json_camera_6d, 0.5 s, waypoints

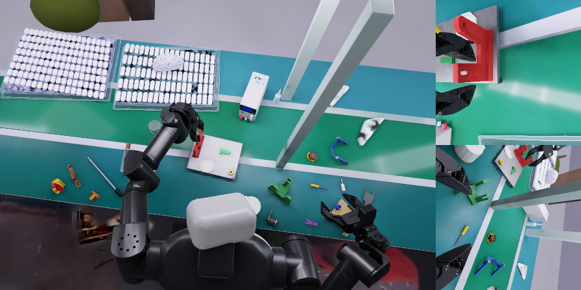R 460 211 1145, -26 -51 82, 95 -29 12, 92. L -87 -50 1410, 26 39 89, 26 -91 33, 47. Camera 1389, 0 -34 -94
{"right": {"position": [0.460, 0.211, 1.145], "rotation": [-0.178, -0.809, -0.560, 0.950, -0.290, 0.117], "gripper": 0.092}, "left": {"position": [-0.087, -0.050, 1.410], "rotation": [-0.932, -0.144, 0.332, 0.256, -0.910, 0.326], "gripper": 0.047}}

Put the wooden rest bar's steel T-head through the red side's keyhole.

{"right": {"position": [0.460, 0.211, 1.145], "rotation": [-0.178, -0.809, -0.560, 0.950, -0.290, 0.117], "gripper": 0.092}, "left": {"position": [-0.112, -0.079, 1.354], "rotation": [-0.935, -0.166, 0.314, 0.266, -0.912, 0.312], "gripper": 0.047}}
